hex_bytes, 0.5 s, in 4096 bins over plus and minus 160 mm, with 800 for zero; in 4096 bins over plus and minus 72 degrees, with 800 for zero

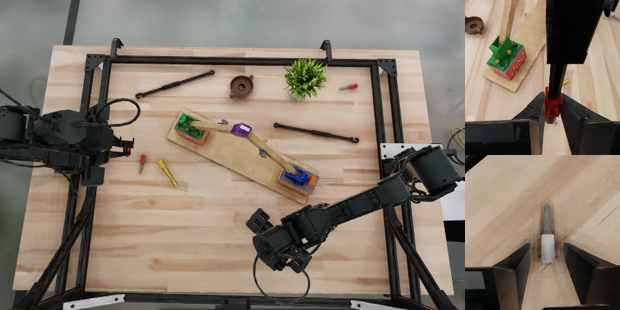R 101 897 -58, -28 91 -30, -73 0 68, 33. L -264 723 180, 66 75 1, 1 1 -100, 14. Camera 913, 0 97 23, 100 0 0

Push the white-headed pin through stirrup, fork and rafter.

80D7FB7E38027FC7FAFFF800800800800800800FFF
